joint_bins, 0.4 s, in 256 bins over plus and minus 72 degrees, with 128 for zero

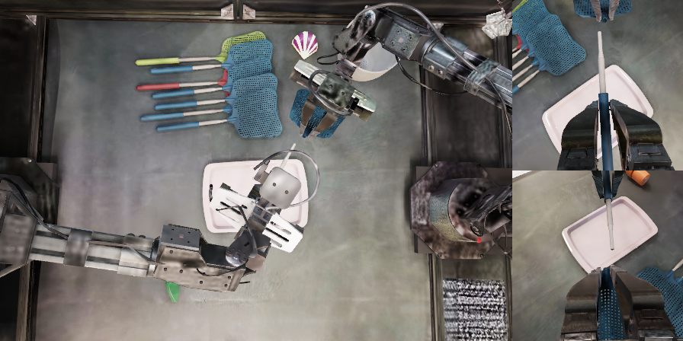R joints -47 12 16 44 83 -120, 141 -129 148, -65 35 -67, 49 87 -2, 8. L joints -10 26 -12 39 66 -84, 33 -59 152, 53 -31 -79, -50 -86 1, 11. Camera 0 -9 854, 10 -4 -99, 1 -100 4

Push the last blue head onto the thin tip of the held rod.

128 128 128 128 128 128 0 128 128 128 128 128 128 0
